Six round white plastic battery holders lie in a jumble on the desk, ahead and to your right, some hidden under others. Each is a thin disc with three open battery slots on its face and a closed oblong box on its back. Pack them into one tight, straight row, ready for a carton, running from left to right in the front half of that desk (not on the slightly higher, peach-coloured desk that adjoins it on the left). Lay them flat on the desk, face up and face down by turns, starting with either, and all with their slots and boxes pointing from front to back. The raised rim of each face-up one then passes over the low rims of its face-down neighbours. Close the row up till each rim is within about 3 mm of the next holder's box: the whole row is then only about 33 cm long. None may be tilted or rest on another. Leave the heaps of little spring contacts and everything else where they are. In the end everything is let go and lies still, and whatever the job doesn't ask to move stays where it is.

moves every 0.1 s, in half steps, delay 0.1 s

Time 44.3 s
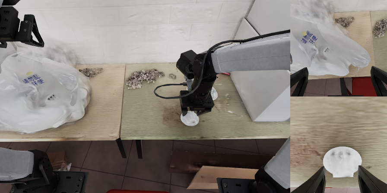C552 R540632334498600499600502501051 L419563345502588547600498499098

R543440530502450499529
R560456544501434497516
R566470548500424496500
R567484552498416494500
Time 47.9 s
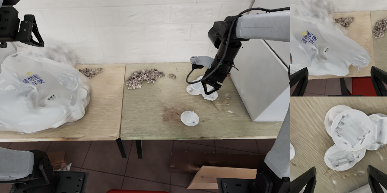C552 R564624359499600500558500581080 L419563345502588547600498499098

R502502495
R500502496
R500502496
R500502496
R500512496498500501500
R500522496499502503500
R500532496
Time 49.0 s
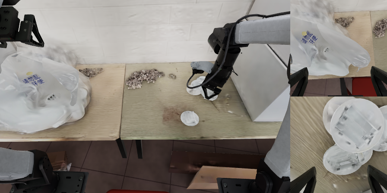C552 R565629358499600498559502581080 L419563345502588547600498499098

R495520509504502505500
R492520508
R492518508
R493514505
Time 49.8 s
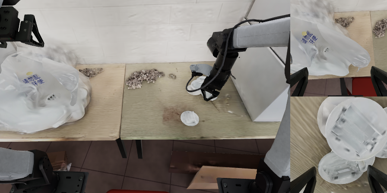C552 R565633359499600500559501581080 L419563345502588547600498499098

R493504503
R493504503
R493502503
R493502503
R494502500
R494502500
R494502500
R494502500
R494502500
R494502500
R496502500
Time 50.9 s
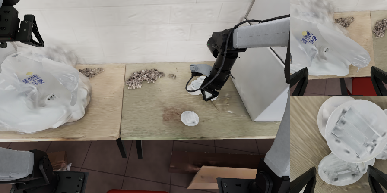C552 R565633359498600500559501581080 L419563345502588547600498499098

hold
hold
hold
hold
R500498500500502500477
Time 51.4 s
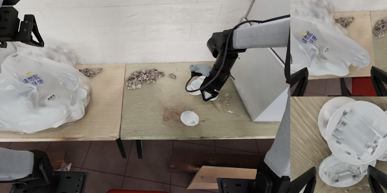C552 R564633359497600500559502581080 L419563345502588547600498499098

R500498500500502500477
R500498500500500500487
R500498500500500500492
R500498500500500500492
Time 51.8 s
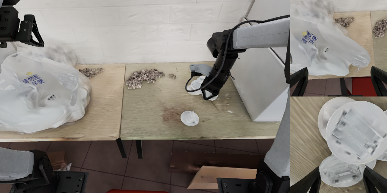C552 R564633359497600500560502580066 L419563345502588547600498499098

R500498500502500499492
R503498497
R506496493
R511494485
R517492478
R519482473
R521472472
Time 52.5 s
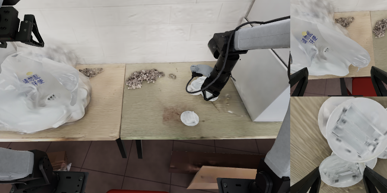C552 R565634358497600501560501580066 L419563345502588547600498499098

R517448478
R512426482
R501412487502494499490
R490406491504492498490
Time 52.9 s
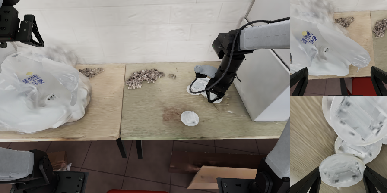C552 R567630354497600499561503579066 L419563345502588547600498499098

R450420480503486497490
R415440462500478496490
R382458447500472494490
R376466448501474493490
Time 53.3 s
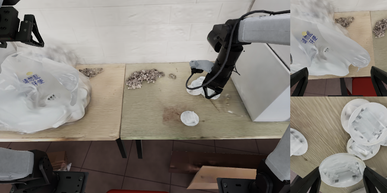C552 R555622350498600497552503585066 L419563345502588547600498499098

R387482443503478492490
R396494437506480493490
R405508434506480493490
R409520434506480493490
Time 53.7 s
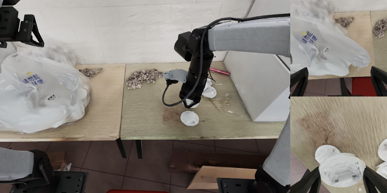C552 R538623340501600495540504592066 L419563345502588547600498499098

R434532461509488496490
R458548483510494498490
R485554500508500499490
R496552510506502498490
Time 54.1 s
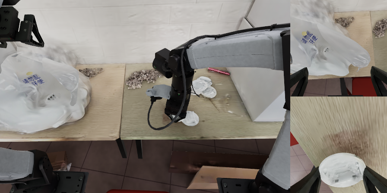C552 R527630331503600496531503595066 L419563345502588547600498499098

R494532516508500499490
R494518518509500501490
R497506514509500501490
R500502511506500500490
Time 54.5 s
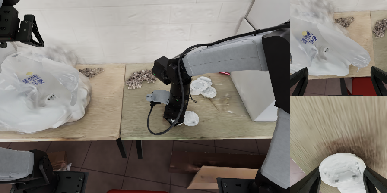C552 R527636331503600496532502595066 L419563345502588547600498499098

R501498508
R500498506
R502498506
R502498504
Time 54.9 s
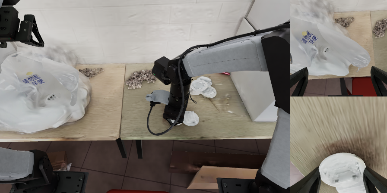C552 R527636332502600498532502595066 L419563345502588547600498499098

R502498506
R502498504
R504498505
R503498503
R504498505
R503498503
R502498504
R502498504
R504498505
R504498505
R502498506
R502498504
R502498504
R504498505
R504498505
R504498505
R502498504
R502498504
R502498504
R503498503503498497516
R503496503503498497516
R502498504501500497512
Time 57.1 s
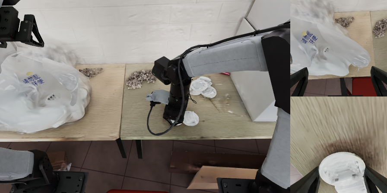C552 R527636332503600498532501595074 L419563345502588547600498499098

R501498502
hold
R501496502
R501482502
R501466502
R508440514501498497500
R515416526504496498500
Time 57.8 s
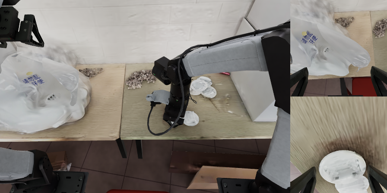C552 R527635332504600497532501595080 L419563345502588547600498499098

R540412559503488497500
R570418584502484495500
R590438601501480493500
R596462601497474488500
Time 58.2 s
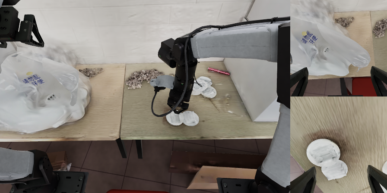C552 R534623346503600501532498595080 L419563345502588547600498499098

R596486594494470485500
R594492595494468485500
R585492588495470487500
R577492580495472489500
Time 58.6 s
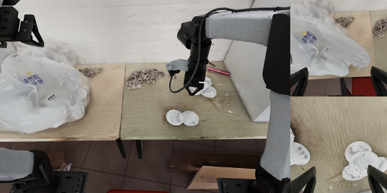C552 R549623364508600501524497597080 L419563345502588547600498499098

R550502546494478492500
R528508514495482493500
R513506495494486496500
R505500491497490497500
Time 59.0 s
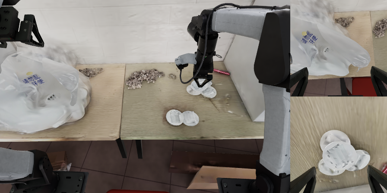C552 R555624370510599501518497598080 L419563345502588547600498499098

R503500492497492497500
R503500492497494497500
R503498497
R503498497
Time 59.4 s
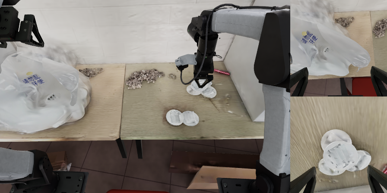C552 R556624370511599500516498599080 L419563345502588547600498499098

R503496497
R503496497
R503496497
R503498497
R503496497
R502498495
R502496495
R502498495
R502498495
R502498495
R502496495
R502498495
R500498496
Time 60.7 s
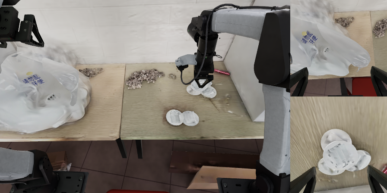C552 R556624370511599500515498599080 L419563345502588547600498499098

R500498496
R500498496
R500498496
R500498496
R500498496
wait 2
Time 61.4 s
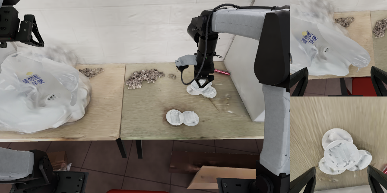C552 R556624369511599500514499599080 L419563345502588547600498499098

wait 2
R498508501501500497500
R496518502502500495500
R497528503504500494500
R499538503504500494500
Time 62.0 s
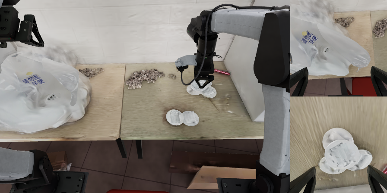C552 R556624369513599500513499599080 L419563345502588547600498499098

R500540504
R501534508506502498500
R500528511506502500500
R500526511
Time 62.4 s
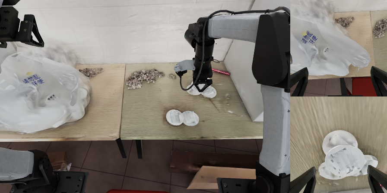C552 R556629368515599500512499599080 L419563345502588547600498499098

R500526511
R499524509
R500522506
R500520506
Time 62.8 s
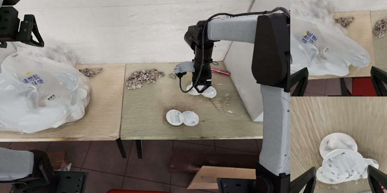C552 R556631369515599501512497599080 L419563345502588547600498499098

R502516506
R502514504
R502514504
R502512504
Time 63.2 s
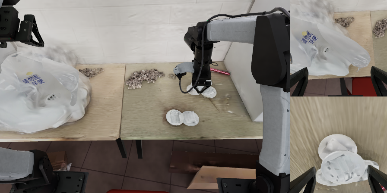C552 R556632369515599501512497599080 L419563345502588547600498499098

R502512504
R502512504
R502512504
R502512504
R503510501
R503506501
hold
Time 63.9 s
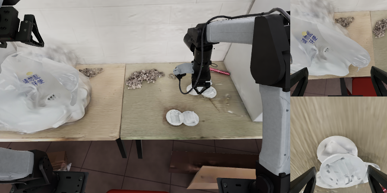C552 R556633369515599501512497599080 L419563345502588547600498499098

hold
hold
hold
R501500502500502500477
R500500500500502500477
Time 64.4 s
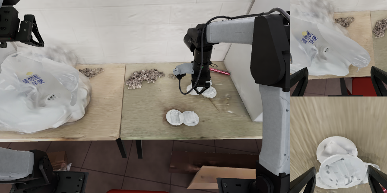C552 R556633370515599502512496599075 L419563345502588547600498499098

R500500500500502500487
R500500500500502500492
R500500500500500500492
R500500500500500500492
R500486500 L524502505501508491469
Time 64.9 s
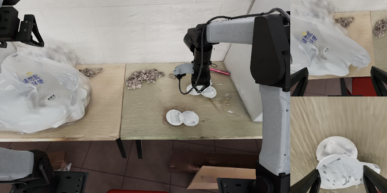C552 R556633370515599502513496599066 L419563345502588547600498499098

R500474500 L547504509502516484470
R500450500 L590508519502528469483
R500426500501500502490 L626512525503540455500
R488412496510496520490 L648514531504548446500
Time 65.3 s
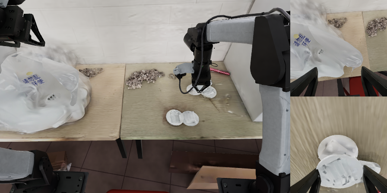C552 R556631370515599501513497599066 L429563347516587546599489488068

R479408487517492536490 L653512533506548441500
R467404479525488555490 L658508536507550439500
R459402485532484567490 L660502535509550438500
R447408492538480575490 L661498537509550438500
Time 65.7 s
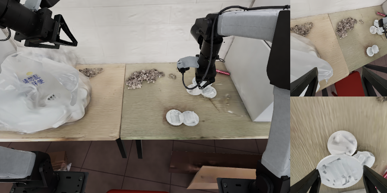C552 R555622366501600506512494599066 L448567350545580540589467468068

R438412496541478578490 L660496535509550438500
R432412498543476582490 L658494536510552435500
R431406501546476583490 L657492534510552435500
R432398503548474584490 L657488532510552435500
